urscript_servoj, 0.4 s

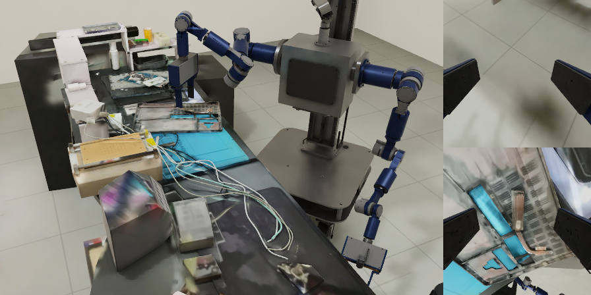R joints -9 115 143 -95 -84 123 20, 472 -406 62, 1 0 -100, -100 -8 -1, 86. L joints -80 -94 97 -76 24 22 -25, 561 387 -487, 72 1 -69, 3 -100 2, 86. Torso joints 201. Base. Head -58 29. Camera 1789 516 865, -73 -42 -54, -50 87 0
servoj([-0.1553, 2.0103, 2.4966, -1.6663, -1.4593, 2.1523, 0.3459]) # right
rq_move(1) # right
servoj([-1.4040, -1.6393, 1.6996, -1.3214, 0.4189, 0.3821, -0.4370]) # left
rq_move(0) # left
set_torso([0.201])
set_base([0.000, 0.000, 0.0000])
set_head([-1.0192, 0.4986])

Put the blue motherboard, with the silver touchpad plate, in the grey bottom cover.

servoj([-0.1481, 1.8650, 2.5028, -1.6024, -1.4303, 2.1565, 0.2236]) # right
set_base([0.000, 0.000, 0.0002])
